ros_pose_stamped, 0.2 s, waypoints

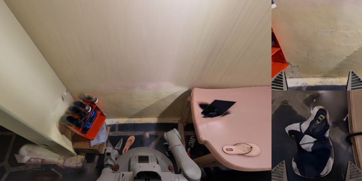R 375 -356 111, 24 -2 -97, -10 -100 0, 111. L 338 255 548, 93 -1 -36, 0 -100 1, 118. Camera -60 32 1655, 66 3 -75, 2 -100 -3
right_pose: {position: {x: 0.3746, y: -0.3557, z: 0.1113}, orientation: {x: 0.991, y: -0.048, z: 0.122, w: 0.005}}
right_gripper: {position: 0.1109}
left_pose: {position: {x: 0.3376, y: 0.2552, z: 0.5484}, orientation: {x: 0.824, y: 0.003, z: 0.567, w: 0.007}}
left_gripper: {position: 0.1184}

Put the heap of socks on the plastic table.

right_pose: {position: {x: 0.3824, y: -0.3553, z: 0.1194}, orientation: {x: 0.991, y: -0.046, z: 0.127, w: 0.005}}
right_gripper: {position: 0.1200}
